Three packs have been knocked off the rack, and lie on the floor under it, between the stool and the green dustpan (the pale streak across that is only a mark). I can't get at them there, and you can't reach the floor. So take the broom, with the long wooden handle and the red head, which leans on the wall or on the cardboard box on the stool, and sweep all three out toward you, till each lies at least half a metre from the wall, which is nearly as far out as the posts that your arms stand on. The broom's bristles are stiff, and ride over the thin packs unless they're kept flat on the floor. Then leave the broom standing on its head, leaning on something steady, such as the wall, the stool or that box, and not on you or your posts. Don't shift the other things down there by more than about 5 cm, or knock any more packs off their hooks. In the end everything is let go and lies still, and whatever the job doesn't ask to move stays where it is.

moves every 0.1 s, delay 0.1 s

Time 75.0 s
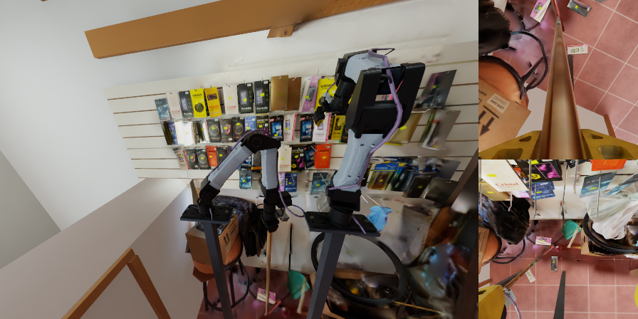C521 R602524412505587549599503484082 L528650381502600509526508404022

L500504491508516506490
L499505492509516505490
L497505493509516505490
L497505493510516504490
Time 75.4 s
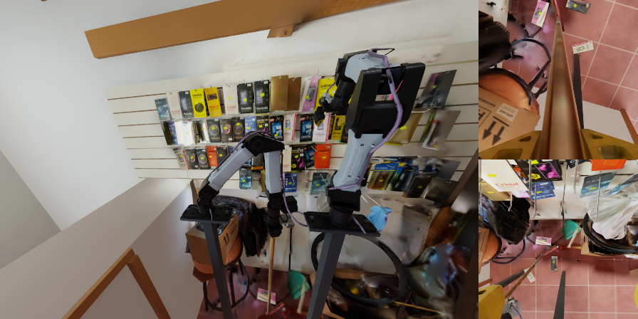C521 R602524412505587549599503484082 L530651375502599511510511401022

L496505493511517504490
L496505493511518503490
L494505494512518502490
L492505496512518501490
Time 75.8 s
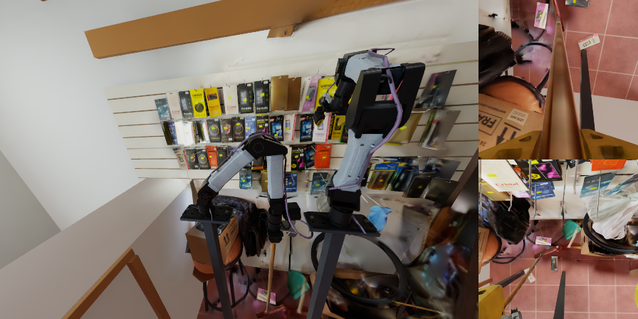C521 R602524412505587549599503484082 L530652369502599514493514401022

L490505498512518501490
L489506500513518500490
L488506502513517500490
L486506503513517499490
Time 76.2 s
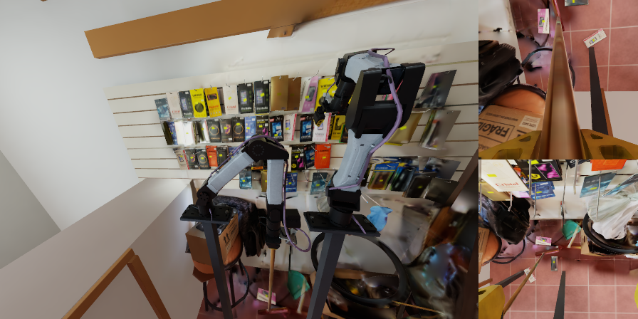C521 R602524412505587549599503484082 L527653364504599516475516405022

L486505504511515499490
L487505504510513499490
L490504506509510499490
L491504506508509500490
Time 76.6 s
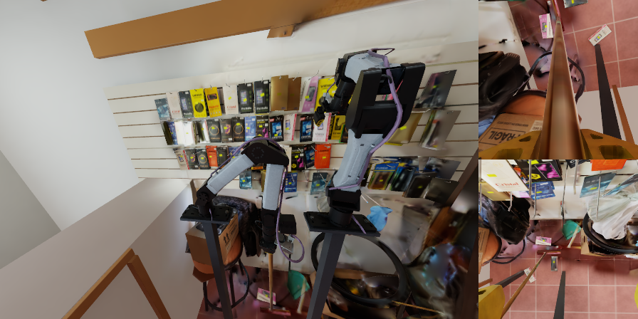C521 R602524412505587549599503484082 L523654360507598517462518409022

L492504506507507500490
L492504506506506500490
L493504506506505499490
L493504504504505500490
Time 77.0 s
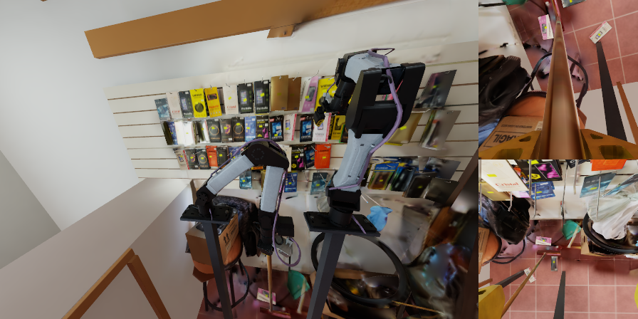C521 R602524412505587549599503484082 L521655359508598517456518412022

L493504502503505500490
L494504502503504500490
L495504502503503500490
L496503503503502500490
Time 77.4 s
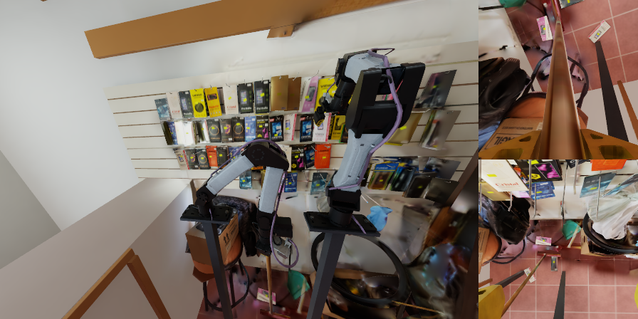C521 R602524412505587549599503484082 L519656359508598515453517413022

L496503505504502500490
L497502506505502500490
L497502507505501499490
L497502508506501499490
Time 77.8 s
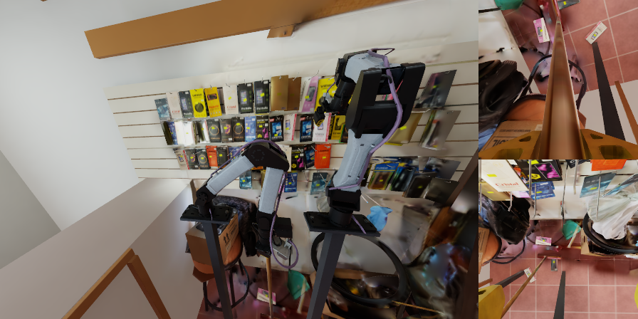C521 R602524412505587549599503484082 L519656358508599514452516413022

L498501508505500499490
L500499508505500499490
L501498507504500499490
L501499505503500499490
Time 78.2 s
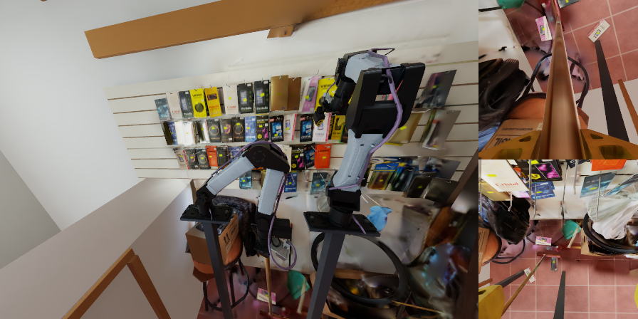C521 R602524412505587549599503484082 L518657358508599515452517414022

L502499503
L502499501
hold
L501500497
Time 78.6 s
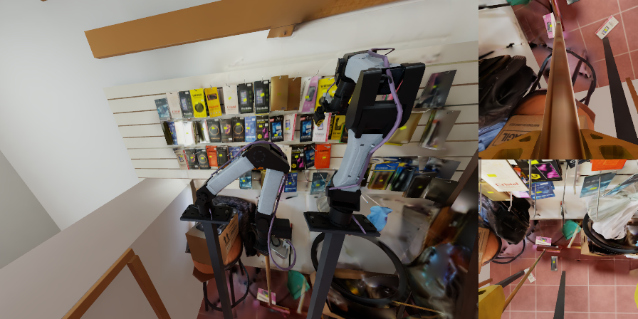C521 R602524412505587549599503484082 L518656360509598520452522415022

L500500497
L500500497
L499500497
L499500497
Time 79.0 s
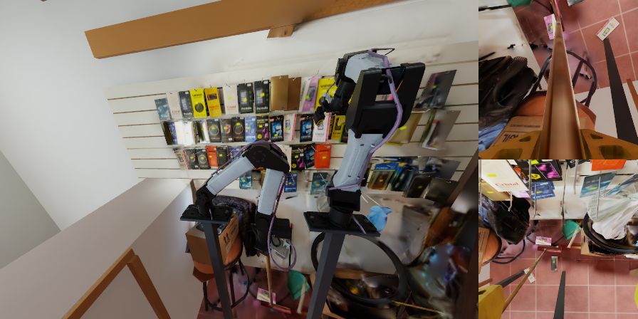C521 R602524412505587549599503484082 L519656360510598520452522415022

L499500497
hold
hold
hold
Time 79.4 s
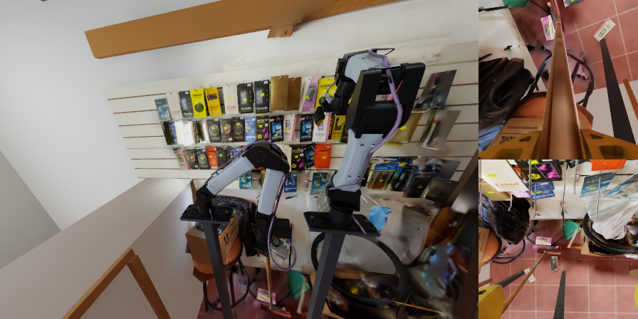C521 R602524412505587549599503484082 L518656359509598518452520415022

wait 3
L501499502
L501503503501499500490
L501507504501498500490
L501513505501497500490
L500520506501496500490
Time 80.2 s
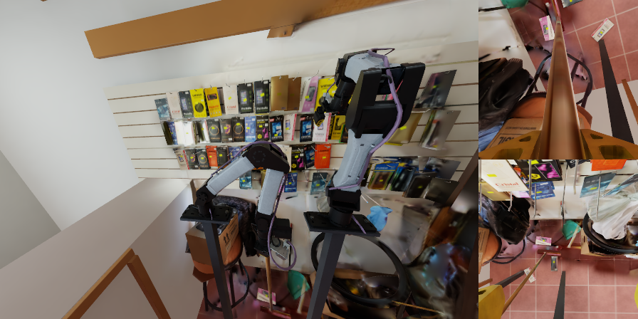C521 R602524412505587549599503484082 L518657359509598517452519415022

L500522507501496500490
L499521506501497500490
L499520504501497500490
L499519503
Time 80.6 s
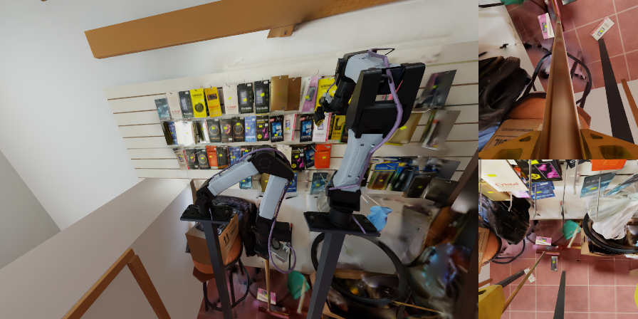C521 R602524412505587549599503484082 L518663360507598517453519414022

L500516501
L500513499
L497516488498497500490
L492518478496495501490
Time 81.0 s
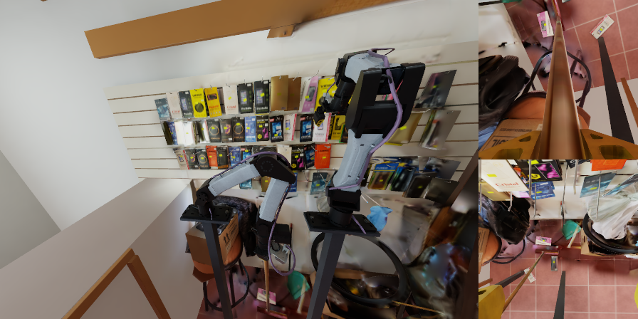C521 R602524412505587549599503484082 L518664360507598518453519414022

L488520467494494503490
L484521459491492505490
L485520465490492505490
L481520460487493507490
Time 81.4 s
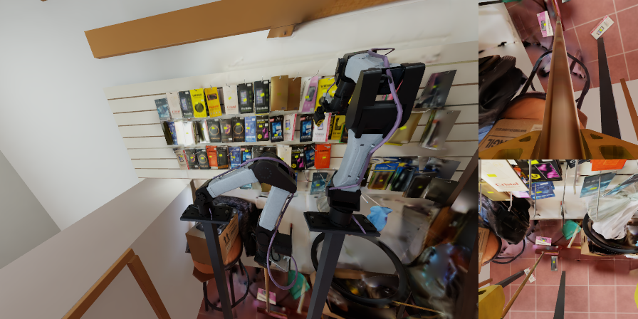C521 R602524412505587549599503484082 L516666353507598520454521414022

L478519454484494509490
L479518457483495510490
L475517450481497512490
L472515443478498514490
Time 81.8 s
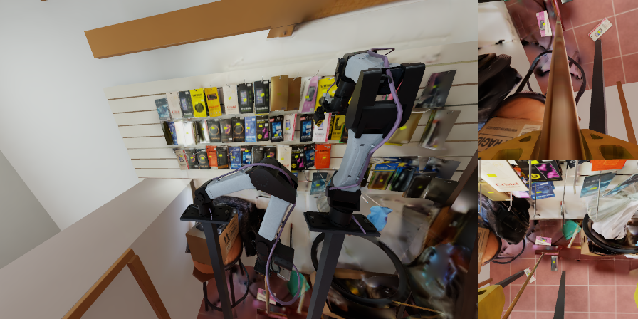C521 R602524412505587549599503484082 L516667346507597522458522412022

L473514448478498514490
L471512448477500515490
L472508447476500516490
L471506443476501516490
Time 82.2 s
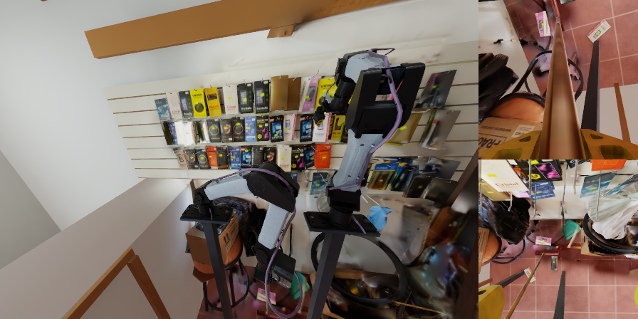C521 R602524412505587549599503484082 L515668342507597522459523412022

L470504440475501516490
L470502440474501517490
L472500440474500517490
L474498438473500517490
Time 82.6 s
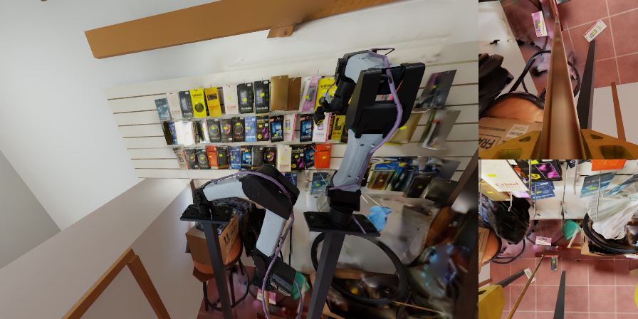C521 R602524412505587549599503484082 L513668336507597522458523412022

L473497436473501517490
L474495436472501517490
L475493435472501517490
L477492436472500517490
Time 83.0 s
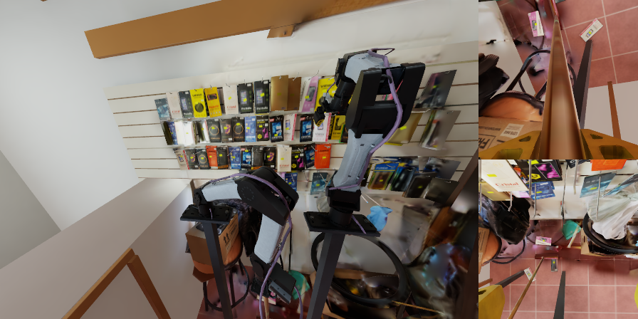C521 R602524412505587549599503484082 L511668332506597521458522412022

L477492437473500517490
L477492439473501517490
L477492440474502517490
L479491445476502515490
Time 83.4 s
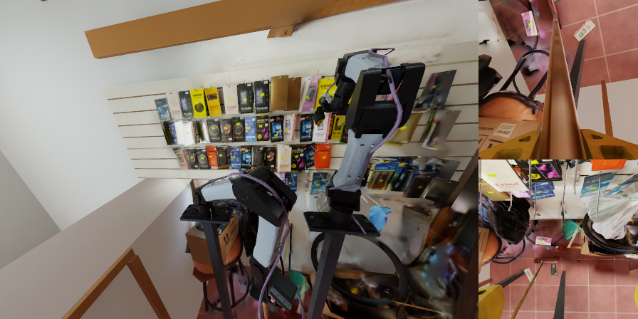C521 R602524412505587549599503484082 L509666327505598519458519411022

L482491449478502513490
L486485464486502510490
L490479479493503506490
L493473487496502504490
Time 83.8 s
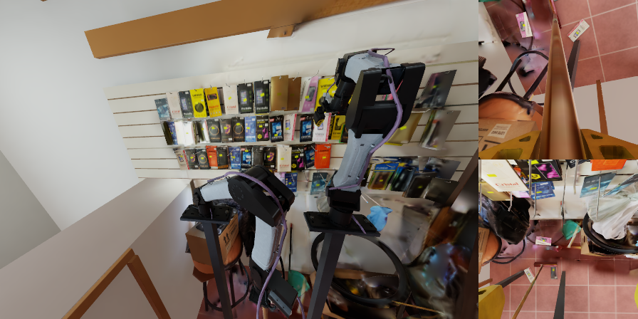C521 R602524412505587549599503484082 L509664323504599516457516411022

L493470496500502503490
L492475507501501504490
L491480518504501503490
L490486533506501504490
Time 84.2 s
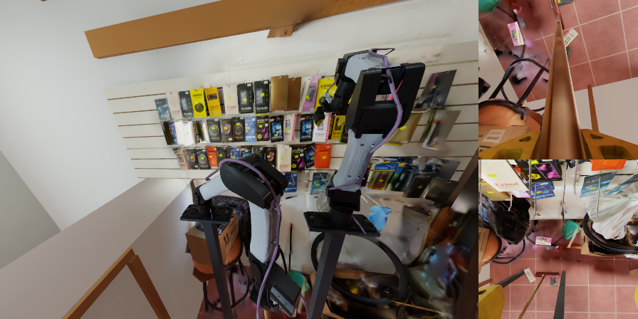C521 R602524412505587549599503484082 L510656318506599510456511411022

L488489543507501504490
L489492550508501504490
L489493551508502504490
L491495551508503503490
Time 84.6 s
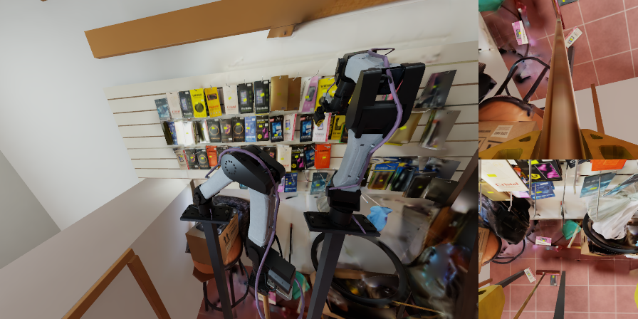C521 R602524412505587549599503484082 L509653328506599511456512411022

L494496551507504501490
L498496534505504500490
L502497531503504498490
L506498531502505496490
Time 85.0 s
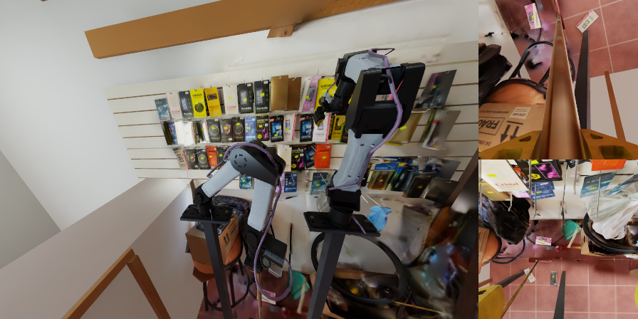C521 R602524412505587549599503484082 L505653344503598518456518412022

L508498526500504496490
L511499529500504495490
L511500533501505494490
L509500531502505495490
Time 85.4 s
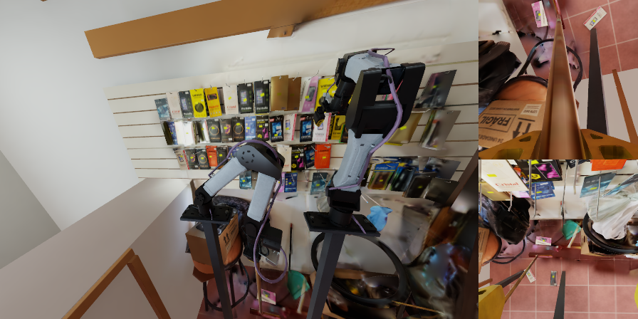C521 R602524412505587549599503484082 L506653353504598519455519413022

L510501536503504494490
L506502540505505496490
L503503535505505497490
L501505538506505497490
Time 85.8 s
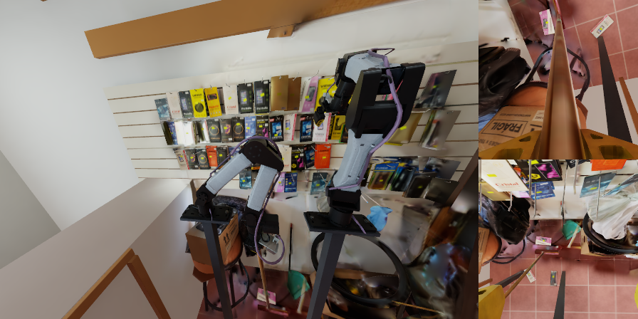C521 R602524412505587549599503484082 L509653364510598518456520412022

L501506541506506498490
L500505532505505498490
L503506535504504497490
L505507536504506496490
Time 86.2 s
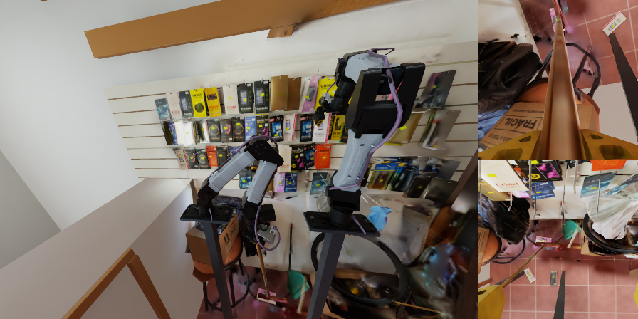C521 R602524412505587549599503484082 L508654375510597521456524413022

L509506528503506495490
L511507529502505494490
L513506527502506494490
L514507525501506493490
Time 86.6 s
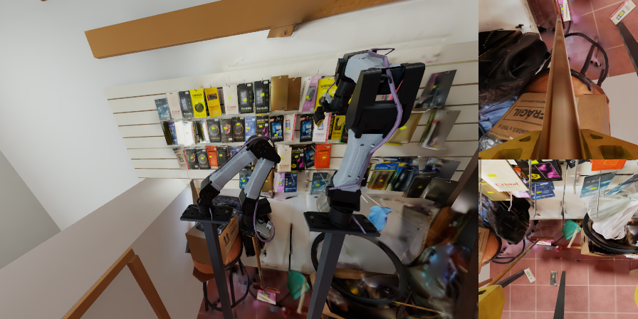C521 R602524412505587549599503484082 L504656385508597524454525415022

L514506523500505493490
L515505519501505493490
L517504516501505493490
L517504513501504492490
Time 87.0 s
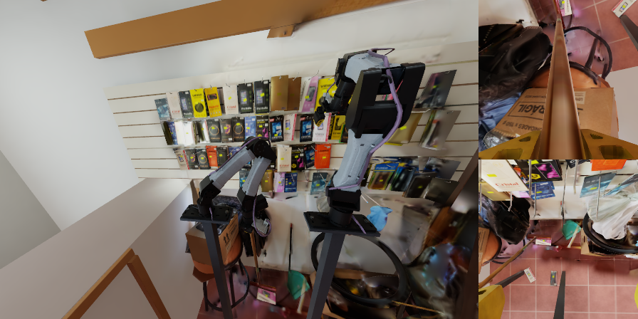C521 R602524412505587549599503484082 L502658392506597524452524415022

L517503512500503492490
L515503510500503492490
L514503510501502493490
L512504509501502494490
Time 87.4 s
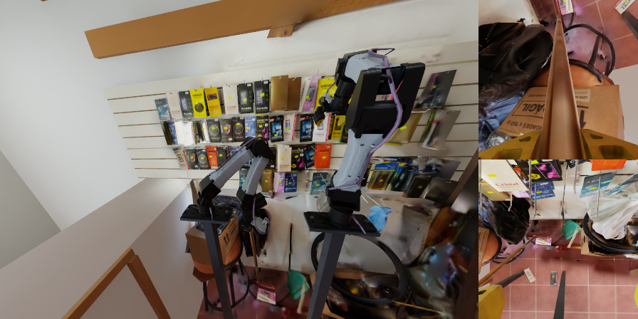C521 R602524412505587549599503484082 L502659395506597524451524416022

L512504508501502494490
L512503507501501494490
L513502505501501493490
L514501504501501493490
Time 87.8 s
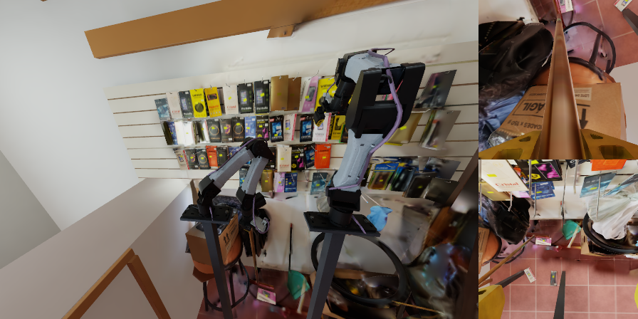C521 R602524412505587549599503484083 L501660396505597524450523417022

L515501504501501492490
L515500504501500492490
L515500504501500492490
L516499504501500493490
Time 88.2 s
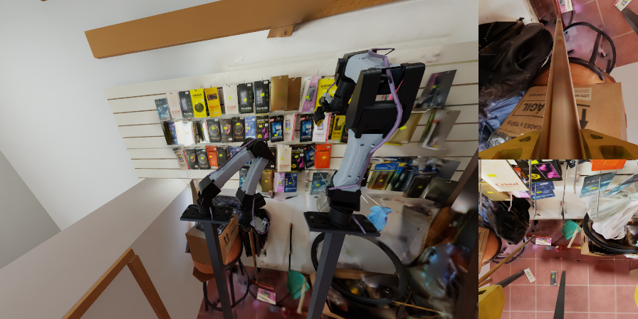C521 R602524412505587549599503484083 L501660396505597524449523417022

L514498504501500494490
L512498504501500495490
L509498503501500496490
L506499502
